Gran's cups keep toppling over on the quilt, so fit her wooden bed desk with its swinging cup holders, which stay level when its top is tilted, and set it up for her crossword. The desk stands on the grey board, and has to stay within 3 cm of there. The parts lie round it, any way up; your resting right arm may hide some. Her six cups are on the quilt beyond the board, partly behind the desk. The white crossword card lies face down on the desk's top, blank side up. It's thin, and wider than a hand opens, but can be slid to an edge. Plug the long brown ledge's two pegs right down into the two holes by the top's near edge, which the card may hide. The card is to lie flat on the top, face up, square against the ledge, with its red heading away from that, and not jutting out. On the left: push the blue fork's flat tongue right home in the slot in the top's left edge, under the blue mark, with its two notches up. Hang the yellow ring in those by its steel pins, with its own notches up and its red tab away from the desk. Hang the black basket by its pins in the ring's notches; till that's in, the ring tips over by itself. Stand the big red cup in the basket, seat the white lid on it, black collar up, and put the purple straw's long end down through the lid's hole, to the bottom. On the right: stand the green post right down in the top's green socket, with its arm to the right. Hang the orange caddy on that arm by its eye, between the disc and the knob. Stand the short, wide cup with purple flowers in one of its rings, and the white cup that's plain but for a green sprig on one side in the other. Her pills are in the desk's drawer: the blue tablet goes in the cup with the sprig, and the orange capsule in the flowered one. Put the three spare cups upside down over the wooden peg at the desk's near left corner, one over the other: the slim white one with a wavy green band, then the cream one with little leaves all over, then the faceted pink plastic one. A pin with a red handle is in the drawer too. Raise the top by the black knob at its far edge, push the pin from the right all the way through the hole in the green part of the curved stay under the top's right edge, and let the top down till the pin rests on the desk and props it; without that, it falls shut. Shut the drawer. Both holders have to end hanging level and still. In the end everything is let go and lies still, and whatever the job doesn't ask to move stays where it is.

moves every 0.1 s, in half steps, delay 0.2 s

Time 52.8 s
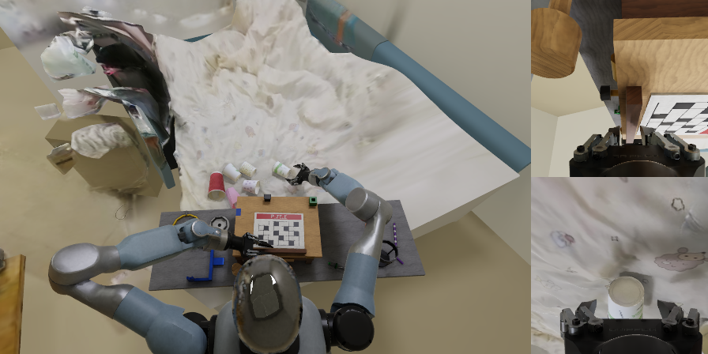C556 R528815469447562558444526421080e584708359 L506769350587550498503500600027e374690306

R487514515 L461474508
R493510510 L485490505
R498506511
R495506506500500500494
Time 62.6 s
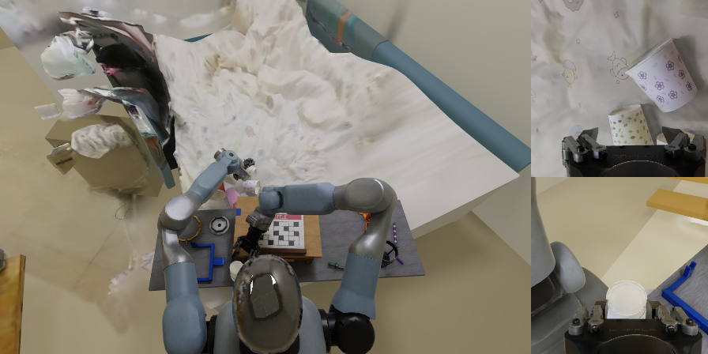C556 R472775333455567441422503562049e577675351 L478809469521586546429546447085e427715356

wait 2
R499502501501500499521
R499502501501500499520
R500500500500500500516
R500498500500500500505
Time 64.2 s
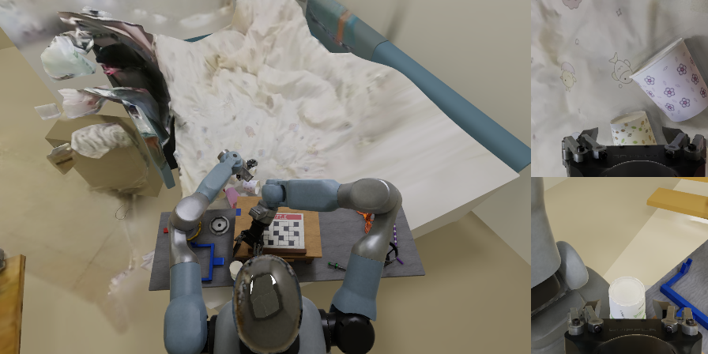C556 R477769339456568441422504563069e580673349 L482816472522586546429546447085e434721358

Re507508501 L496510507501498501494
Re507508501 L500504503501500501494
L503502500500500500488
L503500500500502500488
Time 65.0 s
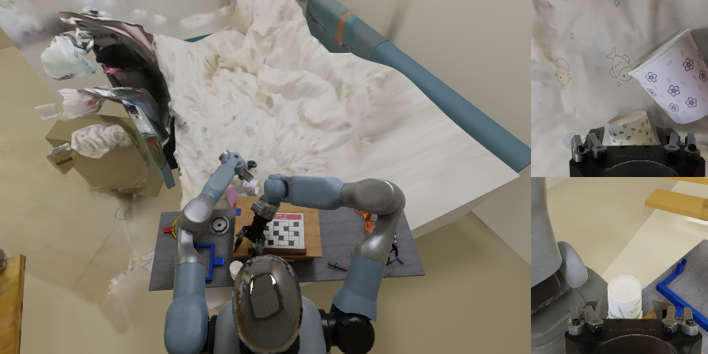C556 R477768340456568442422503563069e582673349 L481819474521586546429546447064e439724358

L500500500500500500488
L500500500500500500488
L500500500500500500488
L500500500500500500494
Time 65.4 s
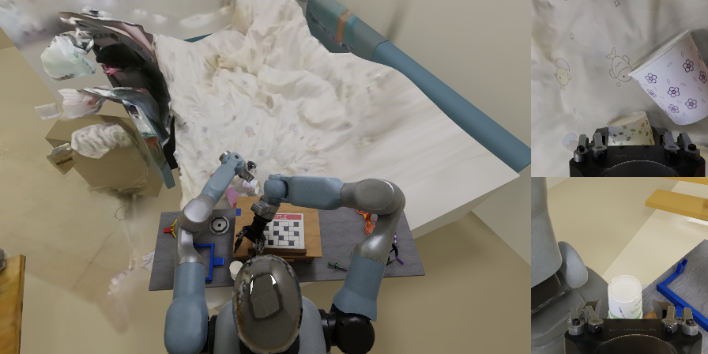C556 R477768340456568442422503563069e582673349 L481819474521586547429546446056e438724358

L500500500500500500494
L500482500500500500494
L500466500500500500504
L501460501
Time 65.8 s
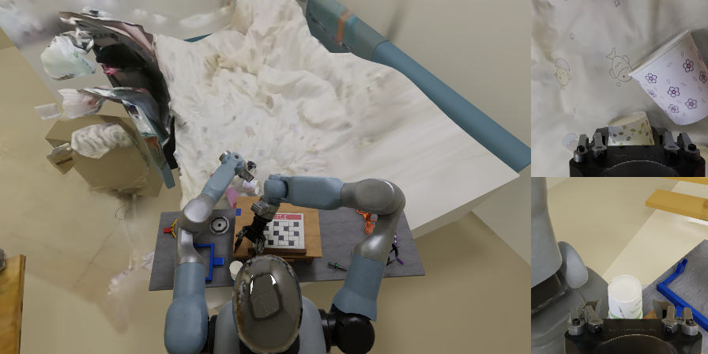C556 R477768340456568442422503563069e582673349 L481818474521586546429546446056e438723358

L504474501e489498498
L506482500e491504498
L507484498
L504484498
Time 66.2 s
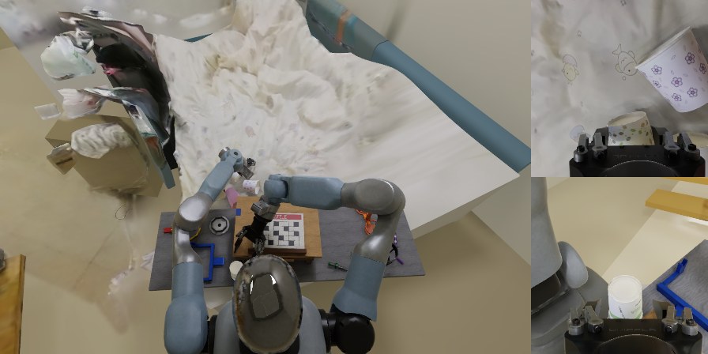C556 R477768340456568442422503563069e582673349 L481812474520586547429546446056e436721358

L501480501
L501480501
L503480500
L503482500
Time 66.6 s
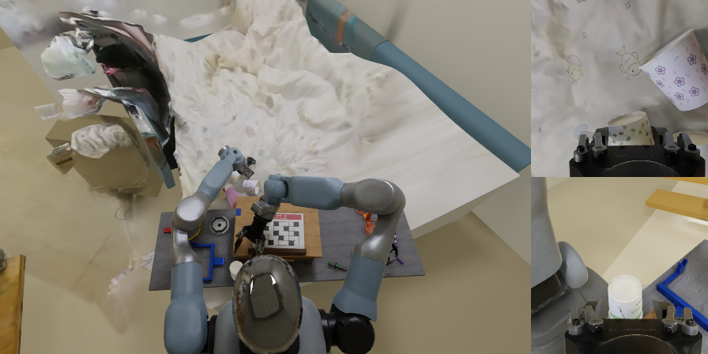C556 R477768340456568442422503563069e582673349 L481810474520586546429546446056e435720358

L503488500
L503494500
hold
hold
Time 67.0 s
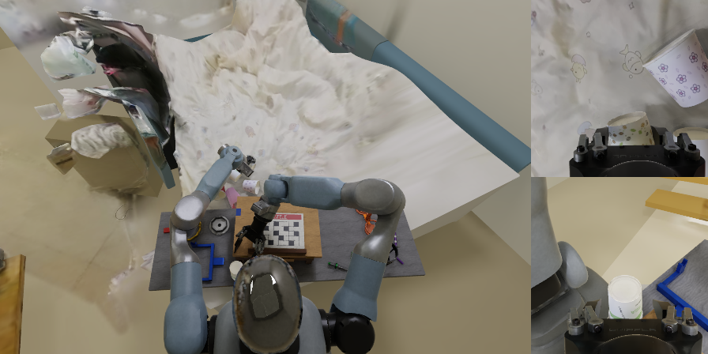C556 R477768340456568442422503563069e582673349 L481808474521586547429546446056e434718358

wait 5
R498488517497506503500 L493476493494502495500
R496478534495512506500 L485452487490502491500
R495468557492518509500 L469416486486500485500
R494464564491520510500 L468402476485502481500
R495468563493520510500 L463392472483500480500
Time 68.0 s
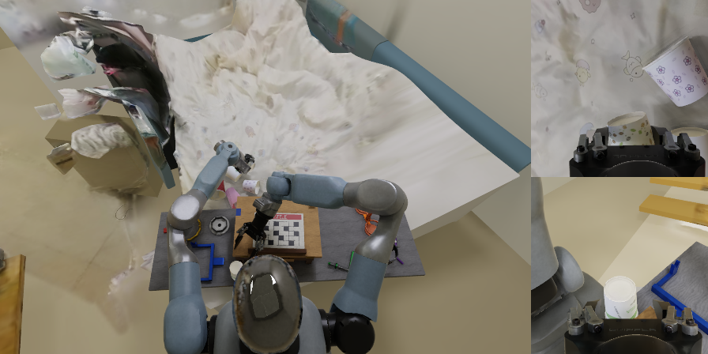C556 R477764345450564442426503567069e585675349 L480800470527588539431546444056e430715357

R496472553495516509500 L461394465482498478500
R497484530497508506500 L465394458482498478500
R499494513 L461398454482498478500
L463402448482496478500e449486479
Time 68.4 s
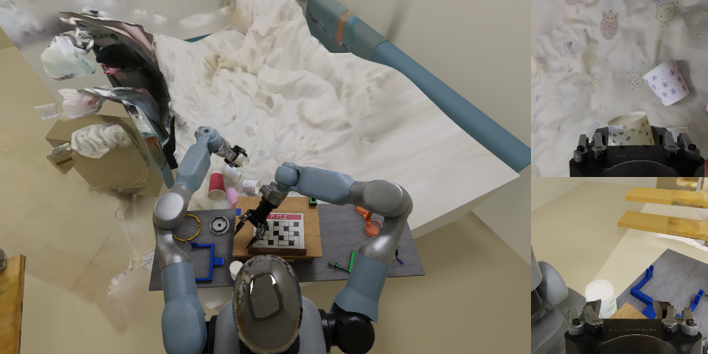C556 R476759355440559445434502575069e588677348 L472779462540588527439547437056e422709354

L464406444482494478500e446488476
L468408434482494478500
L466414430483494480500
L469422421483494480500
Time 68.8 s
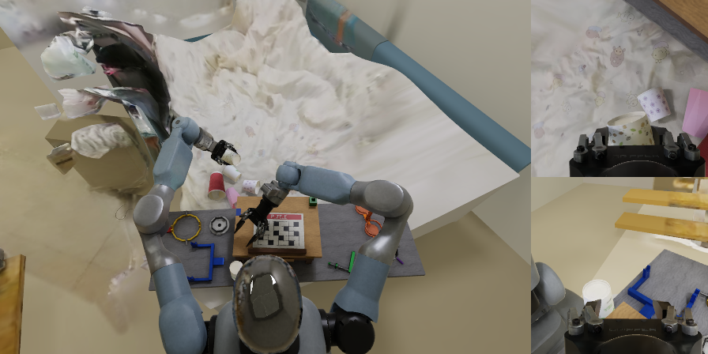C556 R476759355440558445434502575069e588677348 L464758448554583515450546427056e408705347

L468428415483492480500
L472436408483492480500
L475442402482492481500e420480428
L479452395483490483500e419482417
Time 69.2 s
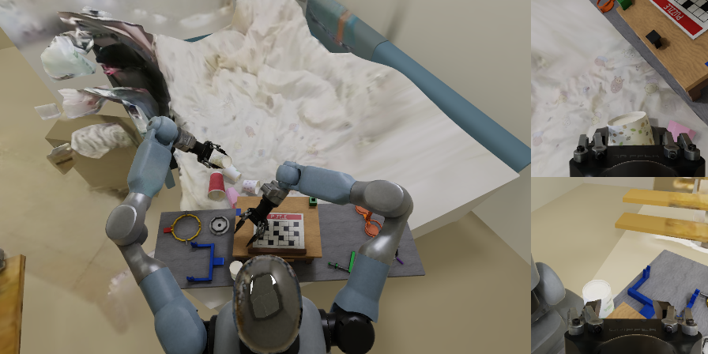C556 R476759355440558445434502575069e588677348 L458745433564576510461543419056e395702338

L477462394485488484500
L484472386485490481500
L491478384486492480500
L499486381487492478500
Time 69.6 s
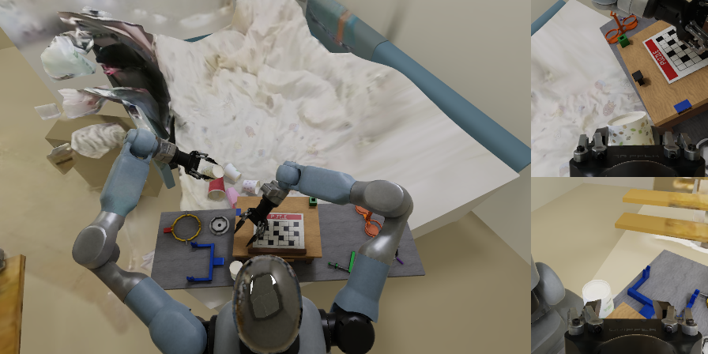C556 R476759355440558445434502575069e588677348 L453736411574567507475538411056e379702320

L502492381487490478500
L507506378487492478500
L513512377489494477500
L520522381490494475500
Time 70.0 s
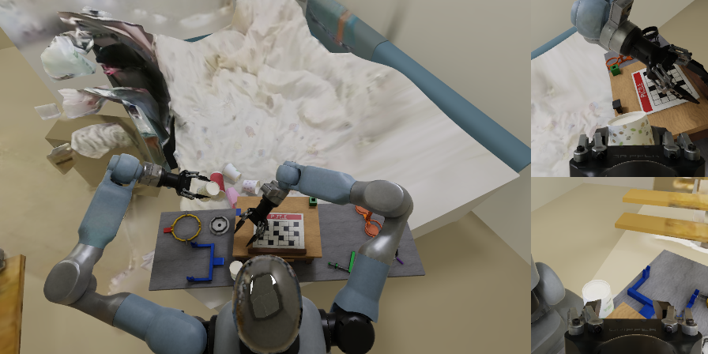C556 R476759355440558445434502575069e588677348 L452733388584554508488533406056e367708297

L526528387492494476500
L527530404493496481500
L527528422495498482500
L527526433496500483500
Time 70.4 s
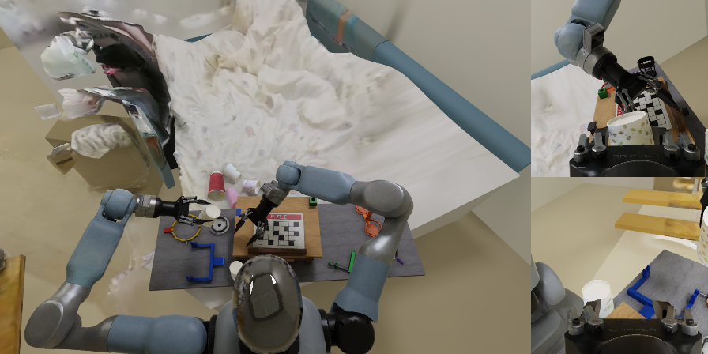C556 R476759355440558445434502575069e588677348 L456736367591540510498529404056e363714275

L526530435495500482500
L535536424497500476500
L543544413496498472500
L552550409495500469500
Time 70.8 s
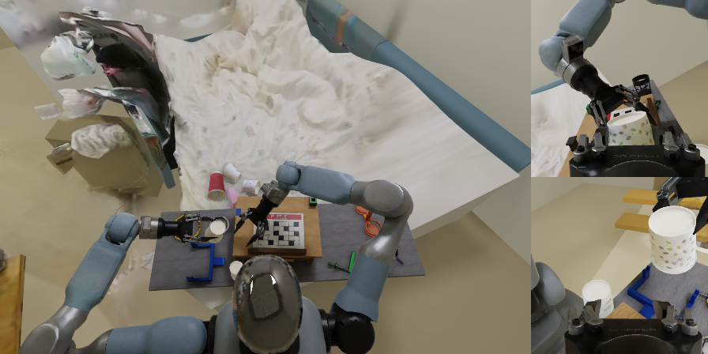C556 R476759355440558445434502575069e588677348 L462740354596526511503529404056e363715261

L557552412497502468500
L551548428497502473500e501480499
L542540444496502478500e497482516
L524522470497502489500
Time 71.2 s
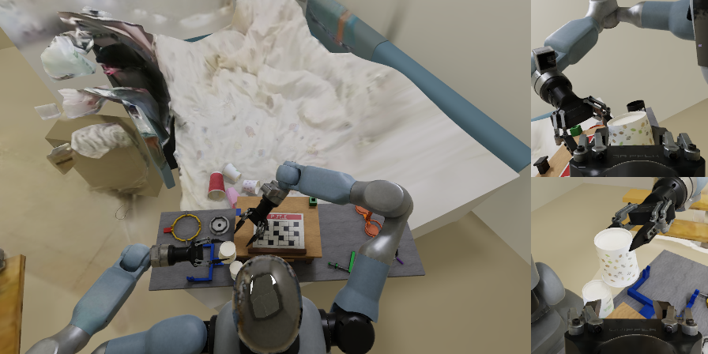C556 R476759355440558445434502575069e588677348 L472750338599504511510528404056e364713253

L509512487
hold
hold
hold
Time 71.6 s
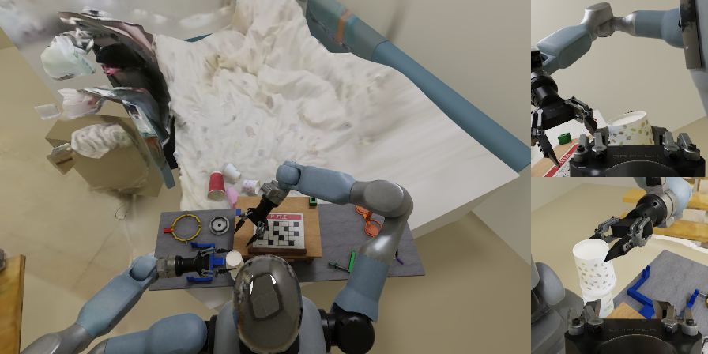C556 R476759355440558445434502575069e588677348 L475752335599501510510526404056e364712254

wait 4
L501508499496500499500
L503514497493500499500
L503516497493500499500
L500514503
L499516501
L499516501
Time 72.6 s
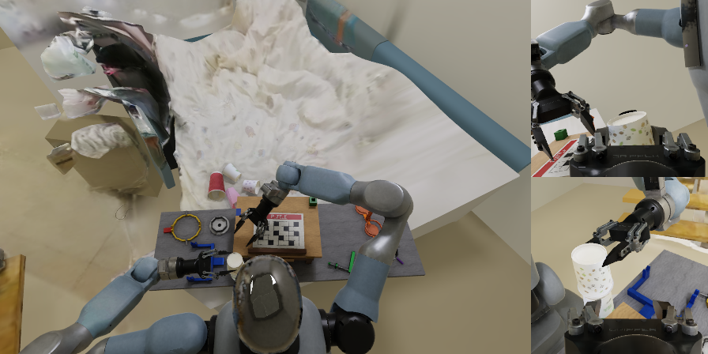C556 R476759355440558445434502575069e588677348 L475755334599500510510522403056e364712256

L499524501
L497530503
L497530503
L499530501
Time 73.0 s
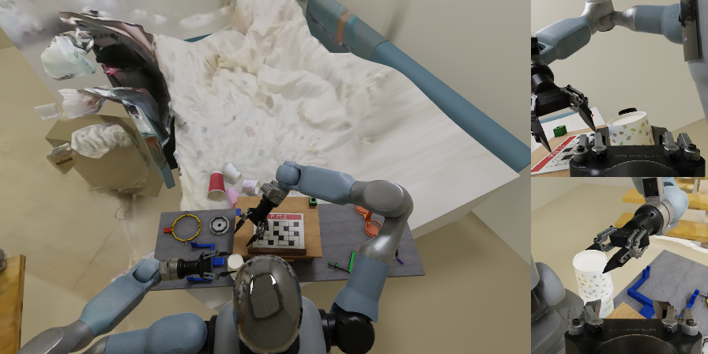C556 R476759355440558445434502575069e588677348 L475758334599500510510523403056e364712258

L497526500
L499514501
L499512501500500500504
L499514501
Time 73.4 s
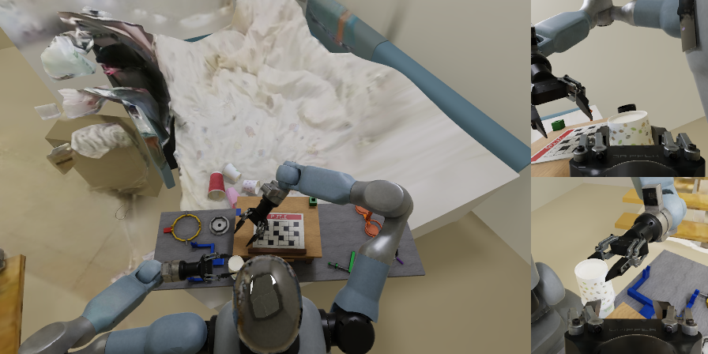C556 R476759355440558445434502575069e588677348 L475762334599500510510522403054e363713261

L499516501
L499516501
L499514501
L497512503
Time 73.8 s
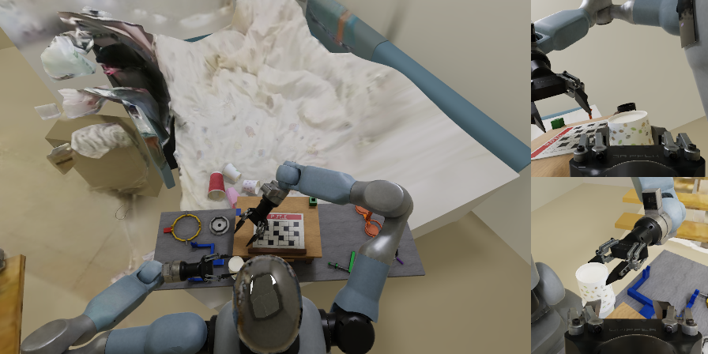C556 R476759355440558445434502575069e588677348 L475764334600499510510523403054e363713263

L496512502
L496512502
L496512502
L496512502
L496512502
L496512502
L496512502
L496512502
L496512502
L496512502
L496512502
L496512502
L497506506490500502500
L500502508480500501500
L502504507487500502500
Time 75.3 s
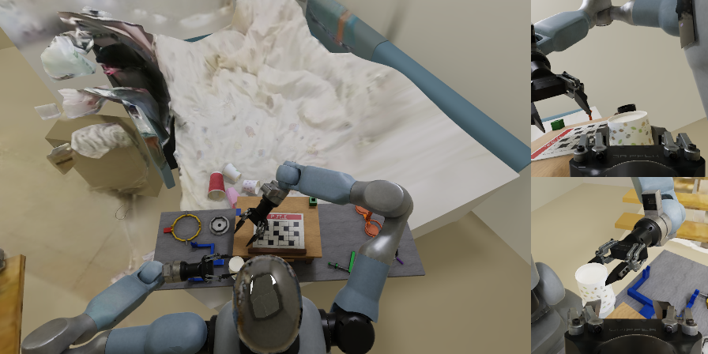C556 R476759355440558445434502575069e588677348 L476765335600500510510518402054e363713263

L502504504
L500510503
L499512501
L499512501
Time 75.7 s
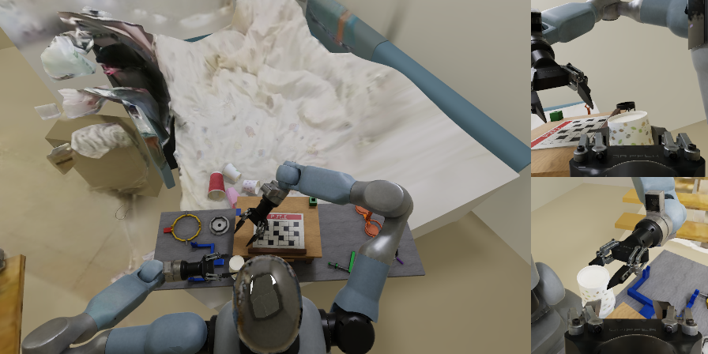C556 R476759355440558445434502575069e588677348 L476765335600500510509515402054e363713264

L499512501
L497512503
L497512503
L497510503
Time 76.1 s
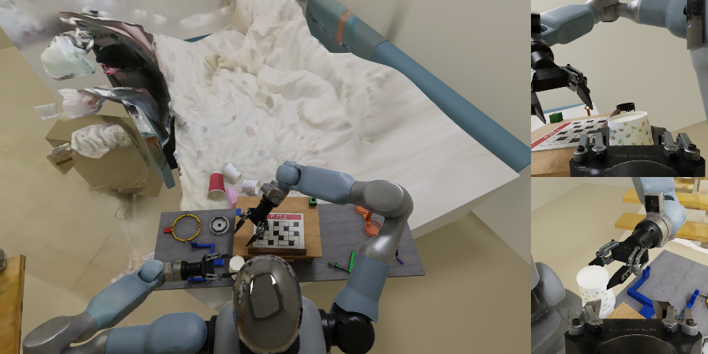C556 R476759355440558445434502575069e588677348 L476765335600500510509516402054e363714264

L497510503
L497512503
L497512503
L497510503
L497510503
L497512503
L497512503
L497510503
L497510503499498501520
L497510503499498501520
L497508500499500501515
L499504501
hold
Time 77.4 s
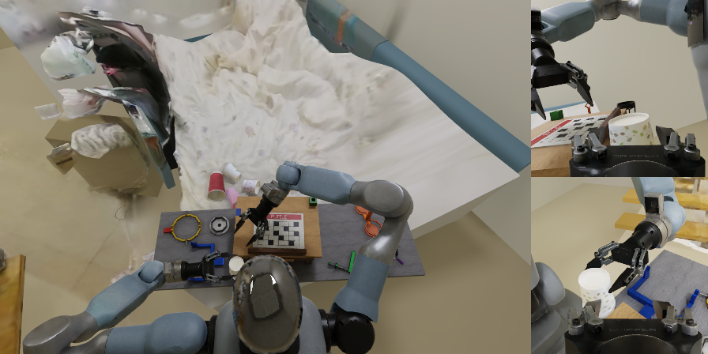C556 R476759355440558445434502575069e588677348 L476766335599500510510515402073e363714264

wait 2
L476500500
L455500497
L441500500
L441500500
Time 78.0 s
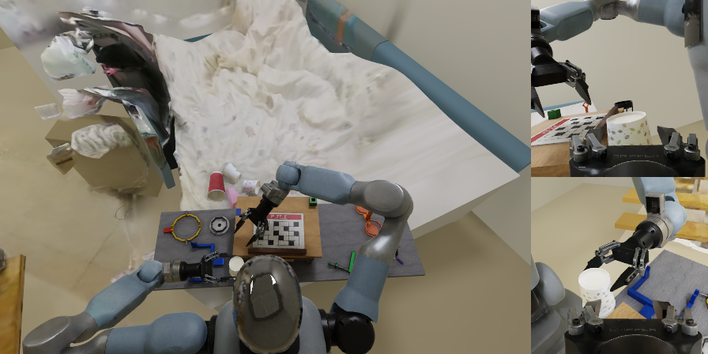C556 R476759355440558445434502575069e588677348 L470767334600501509509514401073e363713262

L446498521506500511500
L452496545512502519500
L444492571520506529500
L435496584522510538500
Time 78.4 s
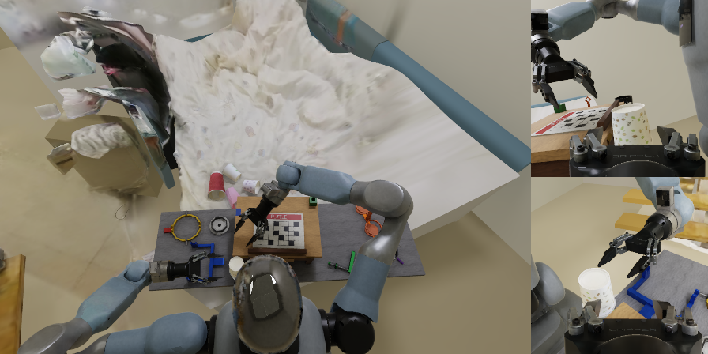C556 R476759355440558445434502575069e588677348 L461767337599507508507518402073e363713260

L439494593523510540500
L446494591522508536500
L456498579519506530514
L463500571517506526514
